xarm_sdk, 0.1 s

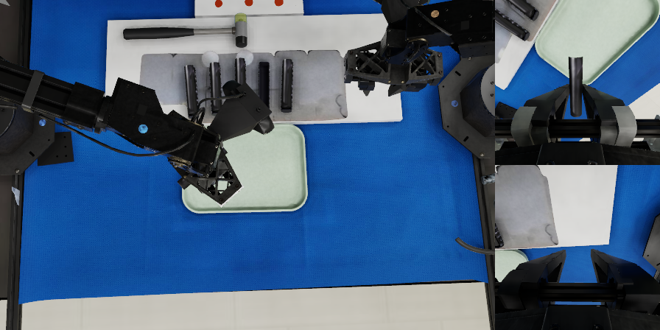R 22 -235 97, -4 0 -100, -7 -100 1, 36. L -119 78 145, 6 -1 -100, -77 -64 -4, 16. Camera -268 10 925, 19 -1 -98, -4 -100 0
right.set_servo_cartesian([21.6, -235.4, 96.9, 179.6, 2.2, -4.1])
right.set_gripper_position(485)
left.set_servo_cartesian([-119.0, 77.5, 145.0, -177.8, -2.7, -50.3])
left.set_gripper_position(222)

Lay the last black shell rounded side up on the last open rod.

right.set_servo_cartesian([21.5, -235.4, 96.9, 179.7, 2.3, -4.1])
right.set_gripper_position(481)
left.set_servo_cartesian([-90.7, 52.4, 146.9, -178.6, -4.2, -39.3])
left.set_gripper_position(6)
